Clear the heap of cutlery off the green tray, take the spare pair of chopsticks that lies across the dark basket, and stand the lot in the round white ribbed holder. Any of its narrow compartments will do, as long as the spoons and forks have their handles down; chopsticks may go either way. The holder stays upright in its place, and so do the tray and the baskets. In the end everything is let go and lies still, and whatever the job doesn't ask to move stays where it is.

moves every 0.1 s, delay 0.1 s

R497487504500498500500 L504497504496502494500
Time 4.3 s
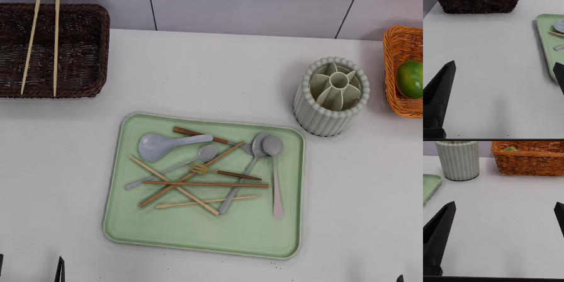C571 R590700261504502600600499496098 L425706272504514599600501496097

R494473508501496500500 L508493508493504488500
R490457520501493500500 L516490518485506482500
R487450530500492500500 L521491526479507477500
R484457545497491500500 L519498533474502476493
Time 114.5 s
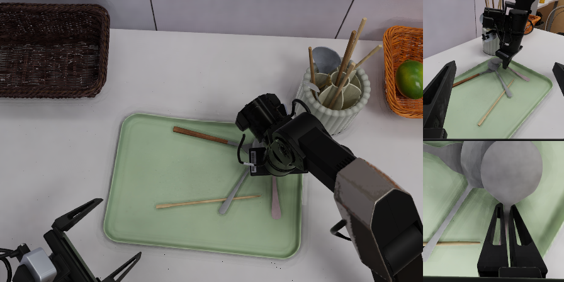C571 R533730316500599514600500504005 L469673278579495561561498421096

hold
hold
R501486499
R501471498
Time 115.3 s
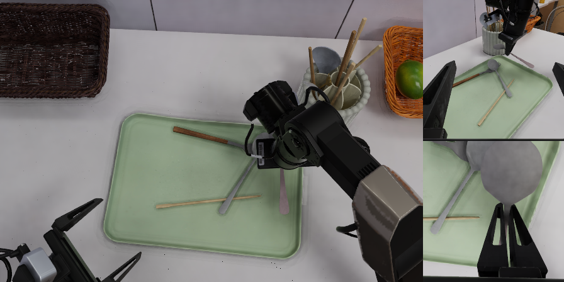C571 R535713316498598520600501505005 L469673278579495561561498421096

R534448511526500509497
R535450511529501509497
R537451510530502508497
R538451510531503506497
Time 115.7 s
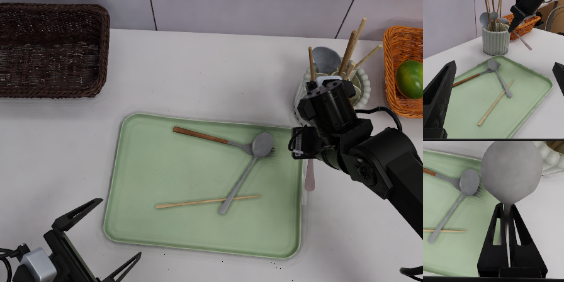C571 R547697323489585552599508507005 L469673278579495561561498421096

R537452510532504504497
R536453510531504503497
R534458512529505502497
R533462515528507501497
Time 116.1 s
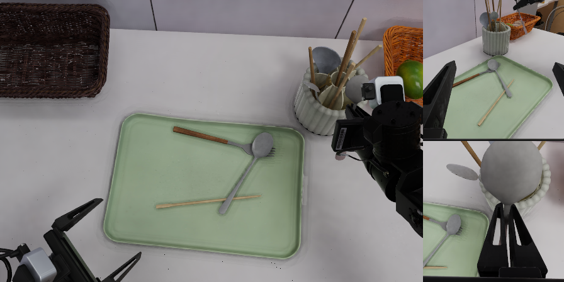C571 R561681329491556582600508505005 L469673278579495561561498421096

R526470523525507500497
R521478531523507500497
R513489540519506500497
R507501546514505499497
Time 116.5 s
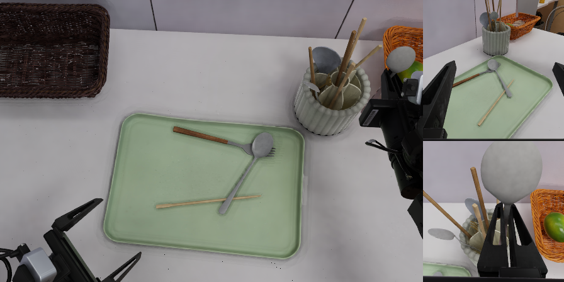C571 R572667339500521598600508498005 L469673278579495561561498421096

R502508540508503499497
R500512532504502499497
R499509518
R498504507
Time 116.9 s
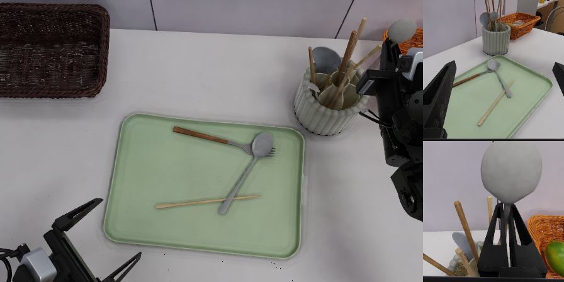C571 R574668352505510599600508494005 L469673278579495561561498421096

R499502502
hold
hold
hold
hold
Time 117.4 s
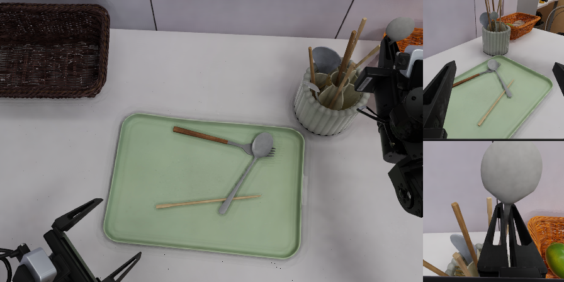C571 R574669353506510599600507494005 L469673278579495561561498421096

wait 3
R500506499502504500497
R500513499503507500497
R497523498502505501497
R496530499500501502497
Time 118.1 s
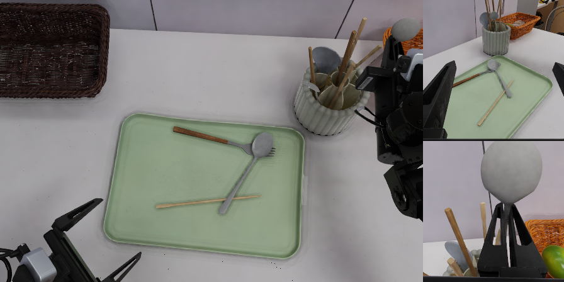C571 R575669353512504599599508487005 L469673278579495561561498421096

R498532499500500503497
R499533499501500504497
R499536499500500504497
R498539500499500503497
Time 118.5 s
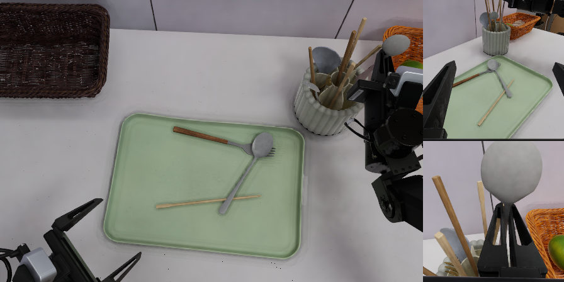C571 R575679352513502599598512487005 L469673278579495561561498421096

R498537500499500503497
R499535500500500503497
R499529500
R498527500499500502497
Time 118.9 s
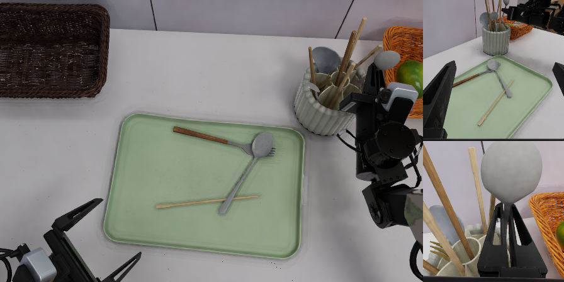C571 R575690352513500599598516487005 L469673278579495561561498421096

R498517500
R499509500
R499504500
hold
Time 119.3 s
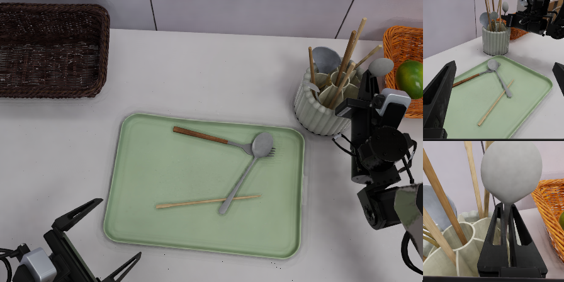C571 R575696352513501599598517487005 L469673278579495561561498421096

hold
hold
R499500499500500500540
R499500499500500500540
R499501499500500500533
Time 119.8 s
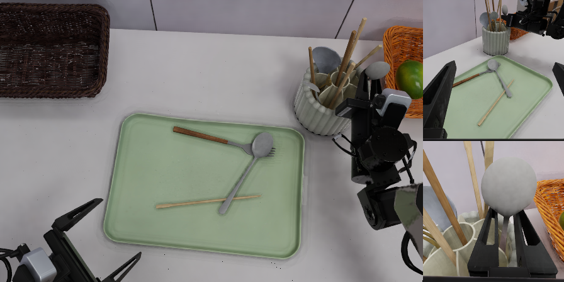C571 R575696352514501599597518486025 L469673278579495561561498421096

R499500500500500500513
hold
hold
hold
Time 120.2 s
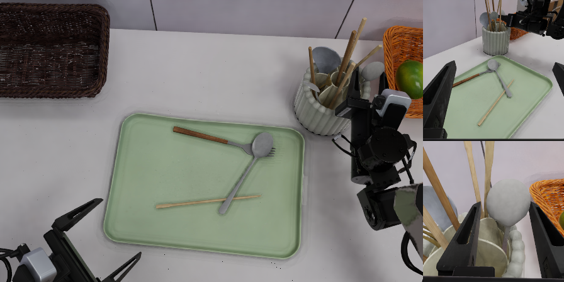C571 R575696352514501599597518486047 L469673278579495561561498421096

hold
R498496486
R497491472
R493478453500499500494
R492465442500498501494
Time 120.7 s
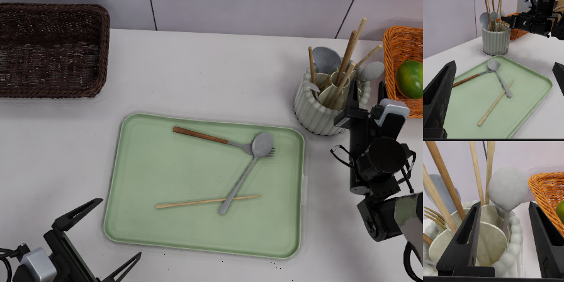C571 R574696345514504599598517485046 L469673278579495561561498421096

R484468449496494503493
R479475461492491506495
R476486475489490506495
R474491483488489506500
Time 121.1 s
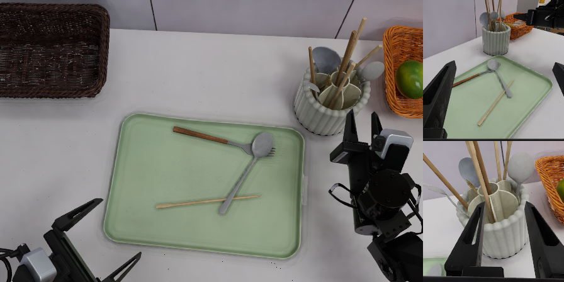C571 R566690328505516599598520491038 L469673278579495561561498421096

R472497489485490506495
R472502491483491505500
R470505493481491505495
R470507493480492505500
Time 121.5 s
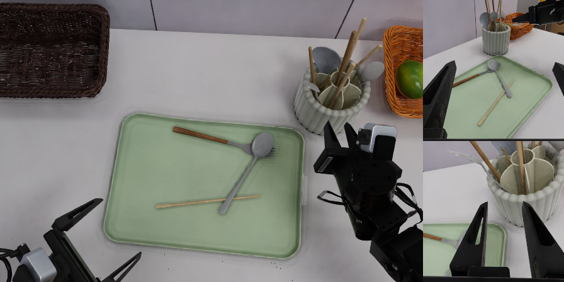C571 R554692324490539592596527499033 L469673278579495561561498421096

R469510494478495505500
R469516494476496504500
R468521495473497503495
R469525495471499502495
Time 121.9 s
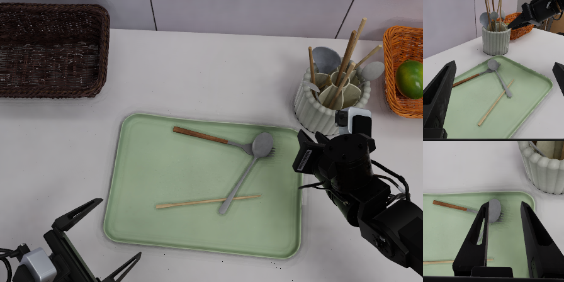C571 R542696321479564574593536495030 L469673278579495561561498421096

R470529496471501501500
R471534495470503500500
R474537496469506498500
R476539496470507497500
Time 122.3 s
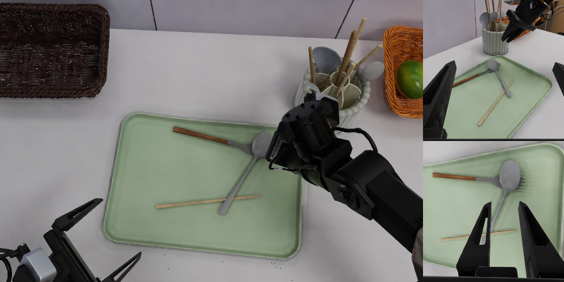C571 R531704318477586545590536477026 L469673278579495561561498421096

R479539498473507496500
R483538498475508496500
R487532499482506496500
R491526500487504496500
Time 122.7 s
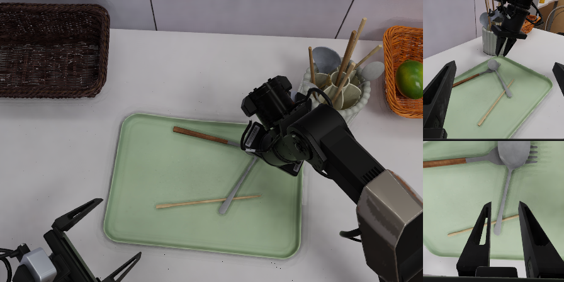C571 R524714317481597516587524457026 L469673278579495561561498421096

R494519499490503497500
R495516500493502498500
R497511500496501499500
R498507500
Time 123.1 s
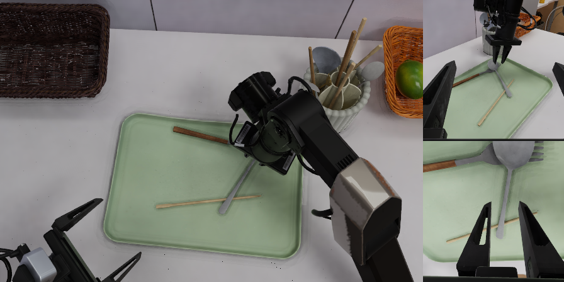C571 R522719317484599506586517451026 L469673278579495561561498421096

R499503499
hold
hold
hold
R501510502497502499500
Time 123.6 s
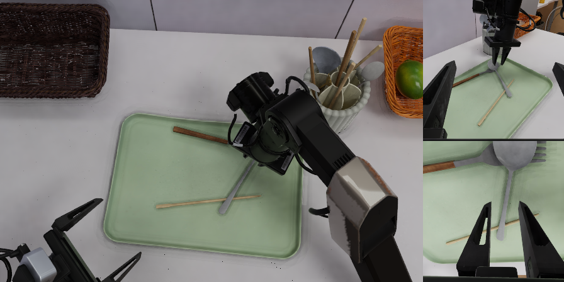C571 R522720317484599505586516451026 L469673278579495561561498421096

R502520503496504498500
R503525504496503497500
R503523503496502497500
R503517503498502498500
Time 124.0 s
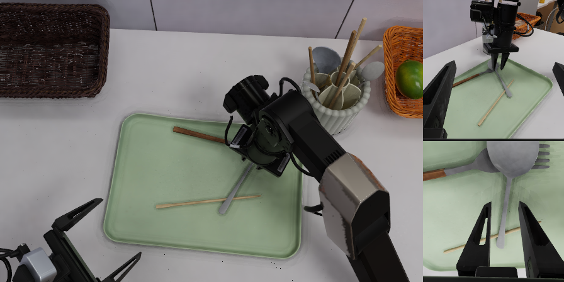C571 R521726316487599501585512448026 L469673278579495561561498421096

R502515503
R502512502
R502510502
R502506502500501500474
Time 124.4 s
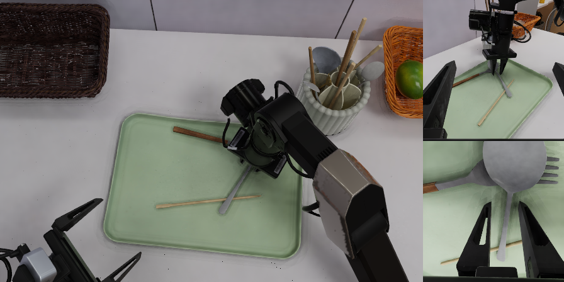C571 R521731317487599500584511447026 L469673278579495561561498421096

R502505502499501500474
R502505503499501499489
R502505502
R503506502
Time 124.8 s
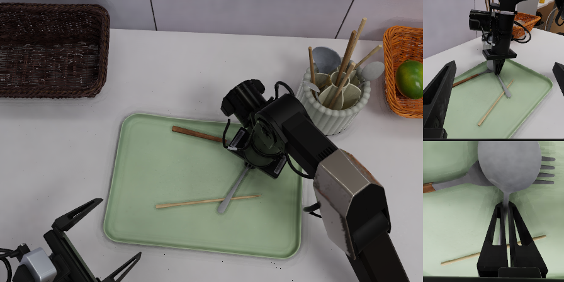C571 R521731317487599500584511447005 L469673278579495561561498421096

R502505502
R502504502
R502504502
R502504501
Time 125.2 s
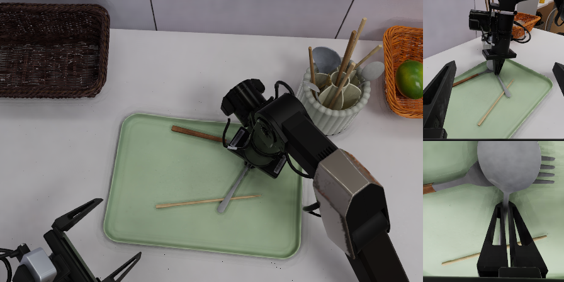C571 R521731317487599500584511447005 L469673278579495561561498421096

R502504501
R502504501
R502504501
R502504501
R502504501
R502504501
R502504501
R502504501
R502504501
R502504501
R503496501
R503488501
R504462501505500504496
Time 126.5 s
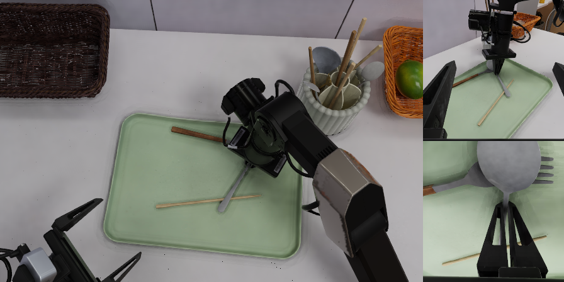C571 R521731317488599499584510446005 L469673278579495561561498421096

R503437501512500509496
R507416501517500512496
R510406501520498514496
R523410498519492512496
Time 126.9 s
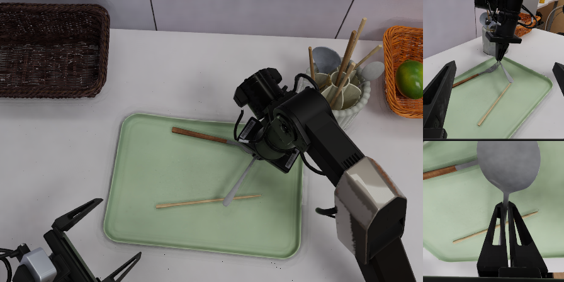C571 R524714318481598510582522448005 L469673278579495561561498421096

R534417494518488509496
R537430492518489507496
R534441491518490506496
R531449491520492507496
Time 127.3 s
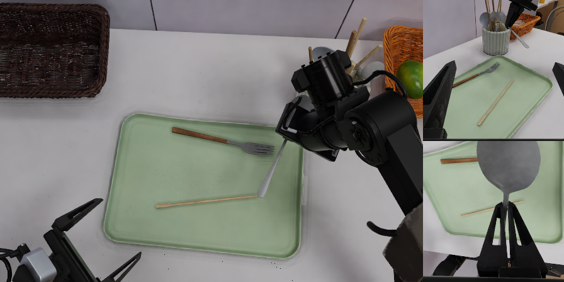C571 R535690318470591527587538468005 L469673278579495561561498421096

R529453494524493507496
R533452495530493506496
R537449497535493505496
R540452503537496502496
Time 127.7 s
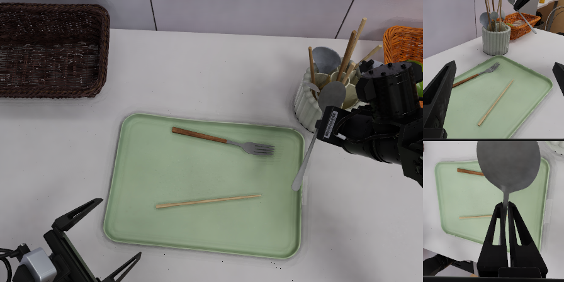C571 R546678319461578549587548492005 L469673278579495561561498421096

R540457507537497499496
R536466513534498496496
R533474517531500494496
R526482520529500493496
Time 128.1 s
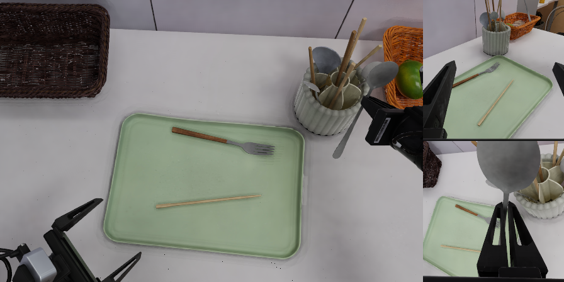C571 R562666326462550578590540518005 L469673278579495561561498421096

R521487521527500493496
R513492521524499493496
R508494521523498493496
R501499520520497494496
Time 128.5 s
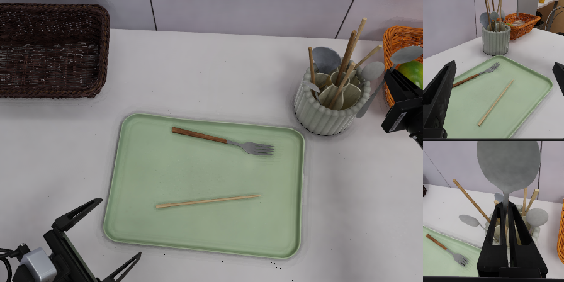C571 R569663336466524591593521529005 L469673278579495561561498421096

R497504518516497495496
R494503513511497497496
R495502509508498498496
R496498503505499499496
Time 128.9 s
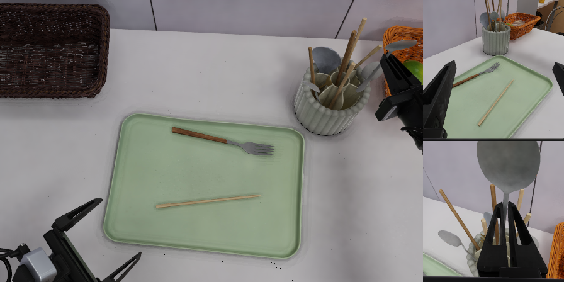C571 R569665343465509593593508535005 L469673278579495561561498421096

R497495499
R497491497
R497490497
R497490496
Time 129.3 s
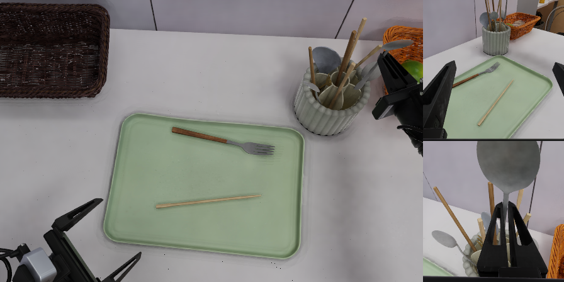C571 R569667344465508593593508535005 L469673278579495561561498421096

R497490496
R498492497
R498495498
R498497499
R498498499
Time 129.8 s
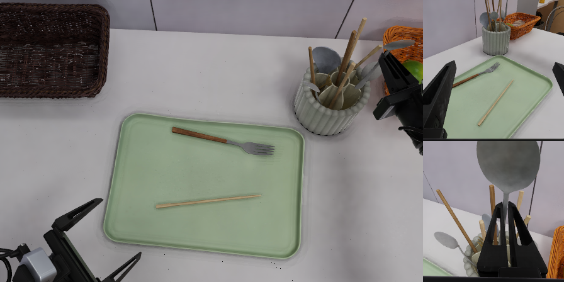C571 R569666343465507593593507535005 L469673278579495561561498421096

hold
hold
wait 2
R496509504496496497496
R491518508493493493496
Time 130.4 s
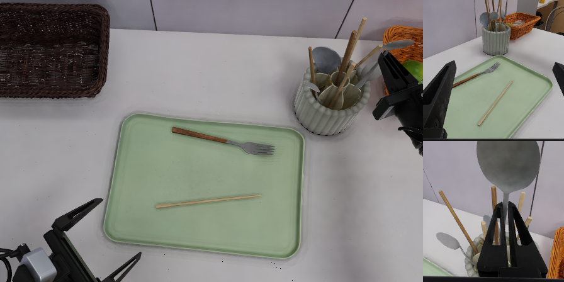C571 R568665343463507593593506536005 L469673278579495561561498421096

R495524508493496495496
R499531507494499499496
R501533504495500500496
R501535503495500500496
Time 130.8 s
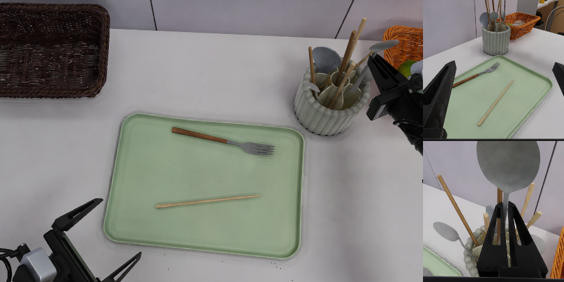C571 R566672345459514590591504541005 L469673278579495561561498421096

R501537502496500500496
R502540502496500500496
R502540501495500500496
R502537501496500500496
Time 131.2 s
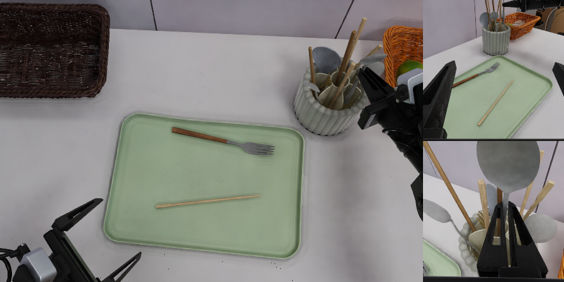C571 R566684345458517589591505541005 L469673278579495561561498421096

R501531501497500500496
R501529501496501500496
R502519501497501500496
R502510501
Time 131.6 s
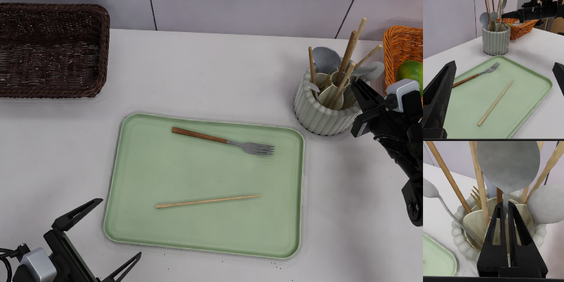C571 R566694346458520589591507541005 L469673278579495561561498421096

R502504500
R502502500
R502502500
R502502500
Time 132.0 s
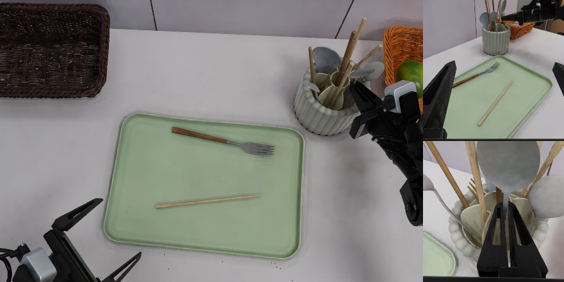C571 R566696346458521588591507541005 L469673278579495561561498421096

R502501500
hold
hold
R500501500500500500535
R500500501500500500535
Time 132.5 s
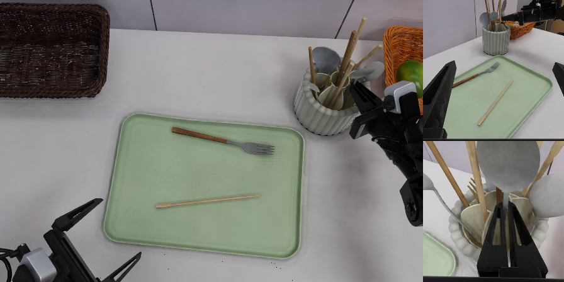C571 R566696346458521588591507541010 L469673278579495561561498421096

R500501500500500500524
R500500500500500500506
hold
hold
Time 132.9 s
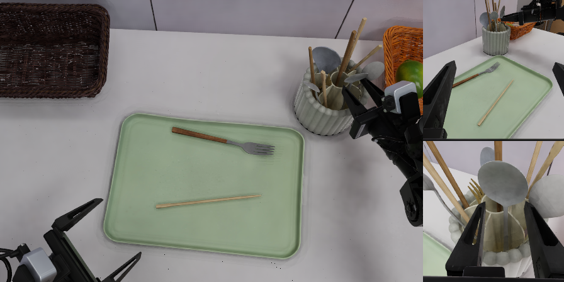C571 R566696346458521589591507541038 L469673278579495561561498421096

hold
R506496488
R513491476
R512482464494501505500
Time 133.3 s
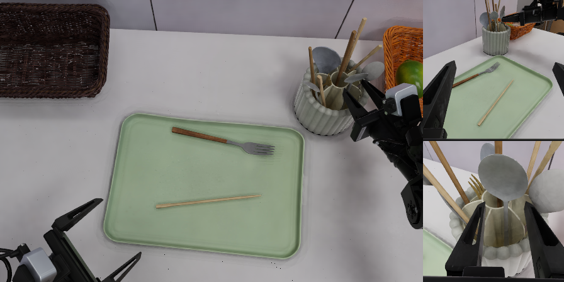C571 R567696343458522588591508541038 L469673278579495561561498421096

R507475457489501510500
R492479463483502516496
R483489473478505519500
R473500479475505518500
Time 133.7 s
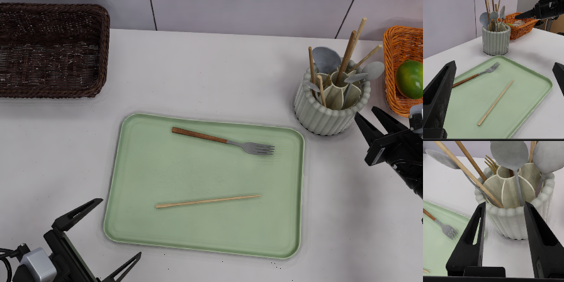C571 R568693329457533584589533532036 L469673278579495561561498421096

R470506481473504516500
R469508483472505515500
R469510484471507514500
R468511483471509512495
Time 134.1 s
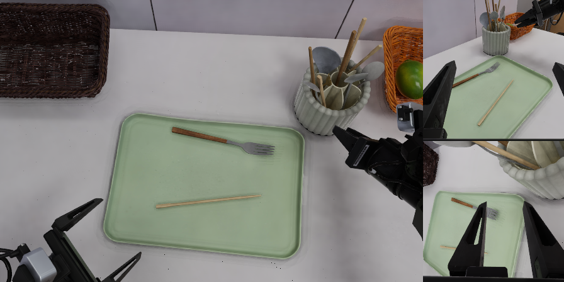C571 R557696322454553571578563504035 L469673278579495561561498421096

R467514483470510509495
R466515482469511507495
R466517482469512505500
R465519482469514502500
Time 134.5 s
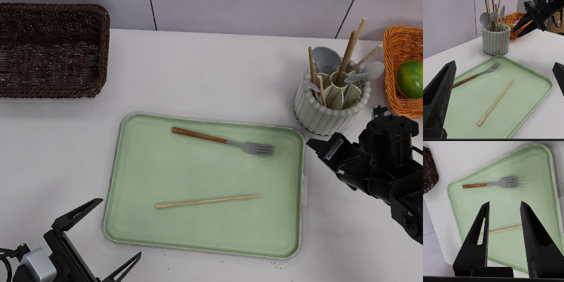C571 R545700316455572553563568462030 L469673278579495561561498421096

R464520482470515499500
R462522481471516496500
R463524481472518493500
R463526481474520490495
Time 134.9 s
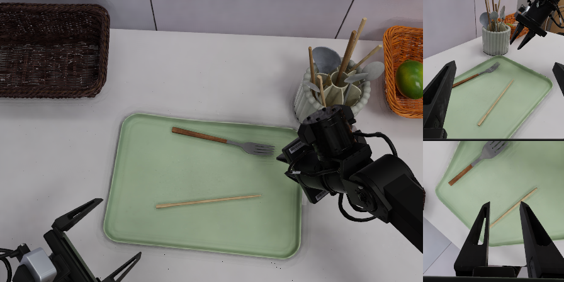C571 R532706309465588531546545423029 L469673278579495561561498421096

R463529481476520487495
R466530483481518486500
R470530485485517485500
R477526488489512488500
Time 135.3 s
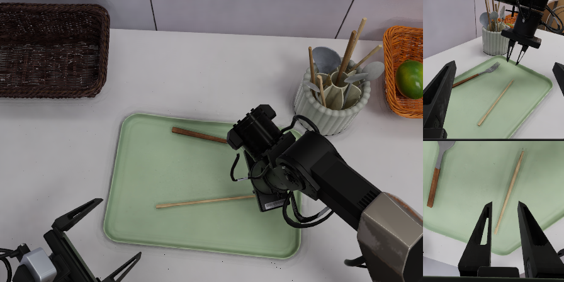C571 R519712302484598512522515403025 L469673278579495561561498421096

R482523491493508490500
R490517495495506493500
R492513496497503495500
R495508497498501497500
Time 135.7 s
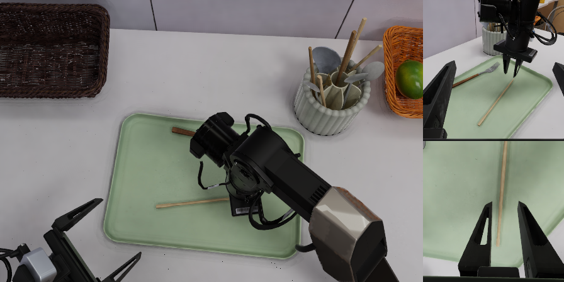C571 R513718300495600504510505401025 L469673278579495561561498421096

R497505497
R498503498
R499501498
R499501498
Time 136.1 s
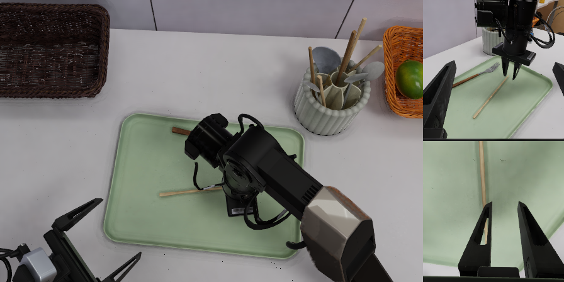C571 R513719300497600503510503401025 L469673278579495561561498421096

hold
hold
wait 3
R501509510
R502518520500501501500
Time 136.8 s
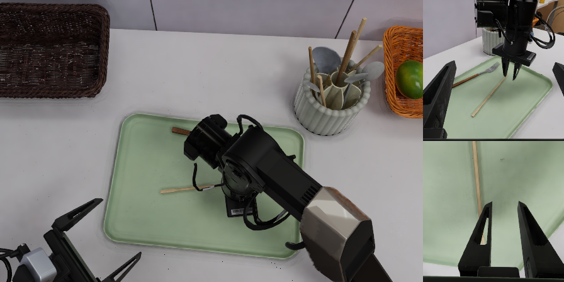C571 R512720299497600503510503401025 L469673278579495561561498421096

R502523523
R504523521498501500500
R502521513
R502519508
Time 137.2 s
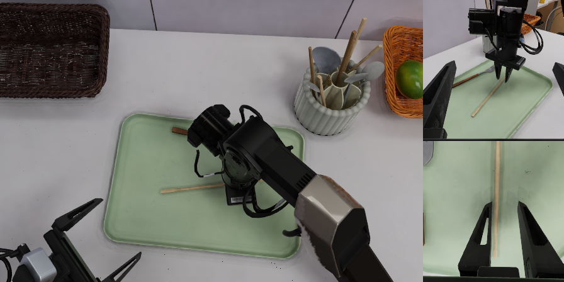C571 R512726306496600503510503401025 L469673278579495561561498421096

R502515503
R502511502
R502505502499500500476
R502503502499500499476
